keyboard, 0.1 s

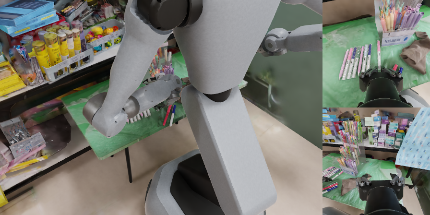R 295 760 1176, -60 55 58, 68 -4 74, 90. L -18 957 979, -16 87 47, 95 0 31, 11. Camera 968, 0 70 72, 100 0 0

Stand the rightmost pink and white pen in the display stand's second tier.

L> x11
